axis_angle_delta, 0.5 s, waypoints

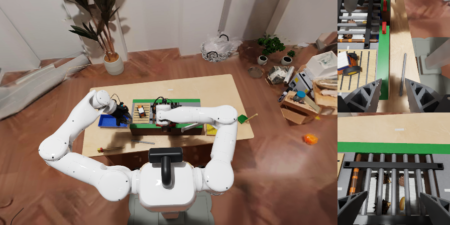R 491 5 184, 59 -3 -81, -4 -100 0, 72. L 403 216 242, -2 -50 -87, -100 5 0, 28. Camera -173 -20 1273, 52 0 -86, -4 -100 -2

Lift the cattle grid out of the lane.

right position: 2.6 -0.3 -6.3; rotation: -0.90 0.26 0.36 0.2; gripper: 7.3
left position: 0.0 0.0 0.0; rotation: 0.23 0.80 0.55 0.1; gripper: 2.8
